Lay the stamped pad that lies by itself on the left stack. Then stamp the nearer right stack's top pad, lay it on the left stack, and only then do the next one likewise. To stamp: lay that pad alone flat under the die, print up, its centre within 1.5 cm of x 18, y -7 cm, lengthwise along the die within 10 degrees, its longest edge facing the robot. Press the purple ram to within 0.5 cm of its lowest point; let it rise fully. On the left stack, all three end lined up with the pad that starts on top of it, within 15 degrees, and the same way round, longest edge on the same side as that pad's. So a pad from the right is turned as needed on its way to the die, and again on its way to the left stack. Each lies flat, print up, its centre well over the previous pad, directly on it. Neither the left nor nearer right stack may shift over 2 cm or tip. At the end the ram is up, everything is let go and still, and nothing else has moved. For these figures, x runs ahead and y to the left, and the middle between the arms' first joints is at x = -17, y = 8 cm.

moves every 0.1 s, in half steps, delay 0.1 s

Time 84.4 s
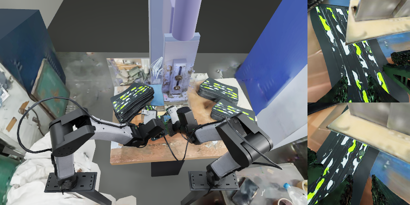C554 R516709365446566552579517559025 L503706361526568569597481483026

R501516483491496498500 L503514487495504504500
R501516483491496498500 L503514487495504504500
R501516483491496498500 L504514486495504504500
R504518484491498496500 L503512489495504504500
R504518484491498496500 L504508491
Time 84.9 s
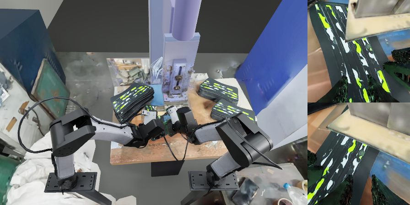C554 R516709365446566552579517559025 L503707360525569568597483482026

R504516484491498496500 L503506495
R503516482491498498500 L503504495
R503516482491498498500 L503504495
R503516482491498498500 L503504495
R503518482491498496500 L503504495
R503518482493498496500 L498504492
R504516484493498496500 L492504492
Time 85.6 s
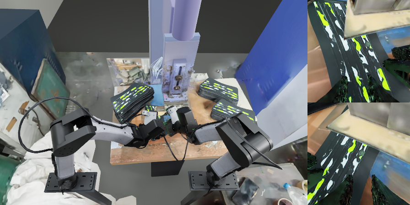C554 R516709365446566552579517559025 L503708360525570567597483482026

R504516484493498498500 L485504490
R503516482491496498500 L483504490
R503516482491496498500 L478504487
R504516484493498496500 L476500488
